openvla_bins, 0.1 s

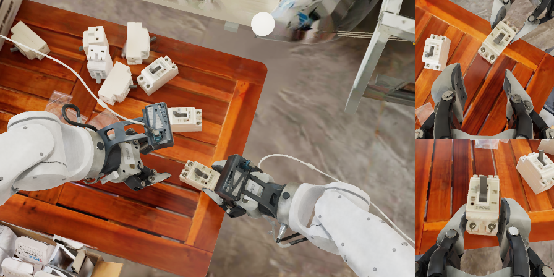R 7 77 1074, -84 -21 51, 40 -86 31, 36. L -77 40 1025, 69 9 72, 23 91 -34, 50. Camera 1104, 0 -34 -94

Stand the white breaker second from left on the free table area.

131 128 134 127 132 141 0 129 125 131 127 121 114 110
